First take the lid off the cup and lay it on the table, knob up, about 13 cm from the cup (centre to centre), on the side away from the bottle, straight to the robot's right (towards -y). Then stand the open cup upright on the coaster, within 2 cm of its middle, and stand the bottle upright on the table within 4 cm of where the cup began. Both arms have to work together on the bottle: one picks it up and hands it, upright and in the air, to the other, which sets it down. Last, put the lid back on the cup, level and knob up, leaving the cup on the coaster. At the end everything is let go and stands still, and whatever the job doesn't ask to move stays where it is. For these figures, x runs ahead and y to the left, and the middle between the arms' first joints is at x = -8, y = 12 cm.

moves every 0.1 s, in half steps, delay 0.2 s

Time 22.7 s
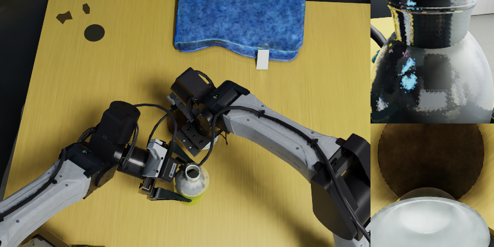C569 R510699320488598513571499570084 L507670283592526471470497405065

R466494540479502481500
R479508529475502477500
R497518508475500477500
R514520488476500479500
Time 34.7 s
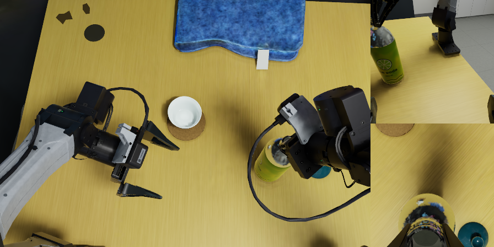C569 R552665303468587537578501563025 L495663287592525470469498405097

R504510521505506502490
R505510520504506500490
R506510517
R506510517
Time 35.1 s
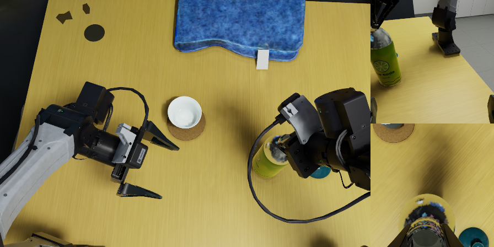C569 R551665304467586539578501563025 L495663287592525470469498405097

R505510515
R505510515
R505510513
R505510513
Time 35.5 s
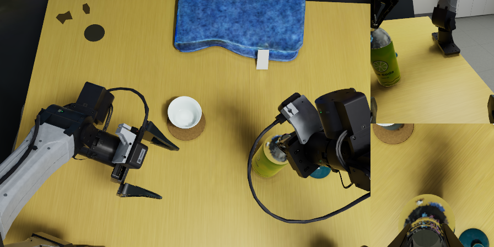C569 R551665304467586540578501562025 L495663287592525470469497405097

R506510512
R506510512
R505510509
R504510504
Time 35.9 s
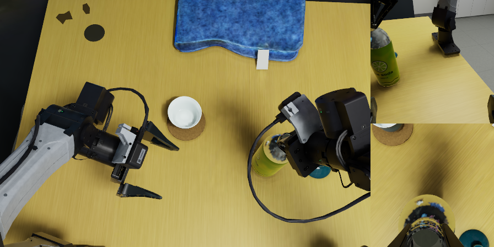C569 R551665305467585541579501561025 L495663287592525470469497405097

R504510503
R505510502
R503504501498500496524
R502500499498500496524
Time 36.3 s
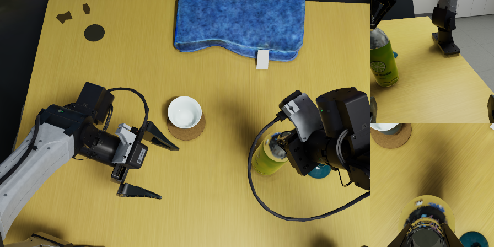C569 R551665305467585541579501561025 L495663287592525470469497405097

R508482489498500496517
R512458480
R518436469
R522412464
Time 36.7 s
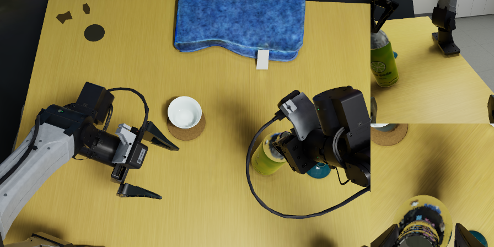C569 R552667305470587540580500560048 L495663287592525470469497405097

R544434462499506498500
R566470462491516496500
R588534466478530488500
R598576473472538485500
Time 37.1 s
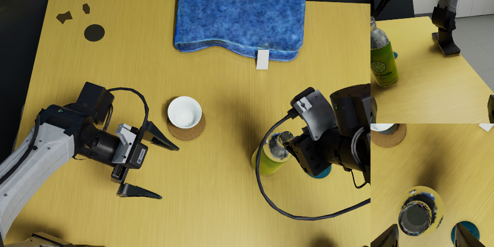C569 R558659303472586542583500556048 L495663287592525470469498405097

R598610477466544486500
R594618486467548488500
R577610501473546491500
R563604513479544493500
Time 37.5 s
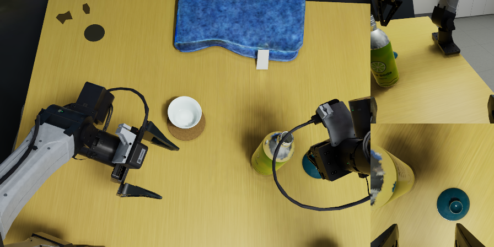C569 R576679300490595528595501532048 L495663287592525470469498405097

R546580519487534496500
R533560521493528499500
R516524519500518500500
R505502513503510501500
